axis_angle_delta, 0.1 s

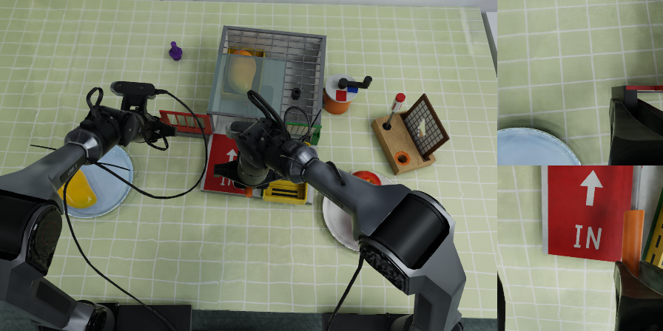R 278 11 67, 4 9 -99, 1 -100 -9, 16. L 402 231 61, 45 -4 -89, -9 -100 0, 12. Camera -6 0 850, 38 2 -92, 4 -100 0

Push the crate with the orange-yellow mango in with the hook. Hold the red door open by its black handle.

right position: -5.6 0.9 0.7; rotation: -0.12 0.11 0.99 3.2; gripper: 0.0
left position: 0.1 0.4 0.1; rotation: 0.52 -0.85 0.07 0.8; gripper: 0.0
